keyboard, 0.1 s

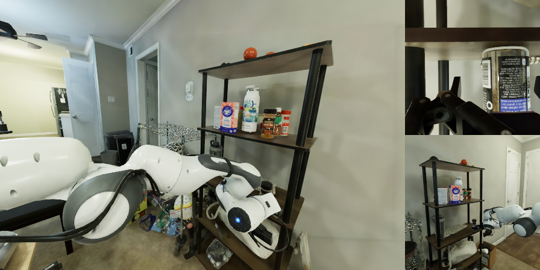R 335 434 582, 62 34 71, -75 -1 66, 87. Camera 124, 1 20 98, 100 -5 0

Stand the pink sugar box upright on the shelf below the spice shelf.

> a3 r1 s3
